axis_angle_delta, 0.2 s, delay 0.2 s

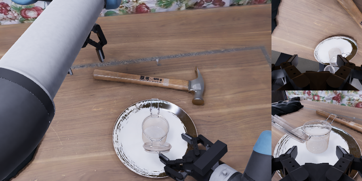R 388 -90 62, 76 51 -41, 56 -83 0, 85. L 590 128 213, -43 -17 -89, 38 -92 0, 85. Camera 95 56 793, 56 -7 -82, -13 -99 0

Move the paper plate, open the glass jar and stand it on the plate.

right position: 0.1 -0.1 0.1; rotation: -0.69 -0.72 0.02 0.3; gripper: 8.5
left position: 0.0 0.0 0.0; rotation: -0.06 0.73 -0.68 0.1; gripper: 8.5
